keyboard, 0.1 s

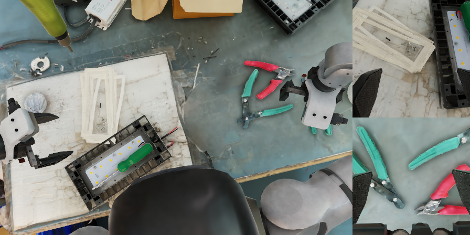R 285 612 163, -2 99 -14, -97 2 24, 82. L -239 570 84, 68 68 28, 48 -11 -87, 82. Camera 663, 0 98 21, 100 0 0

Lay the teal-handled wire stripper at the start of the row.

R> a13 f1 w1 k2 e4
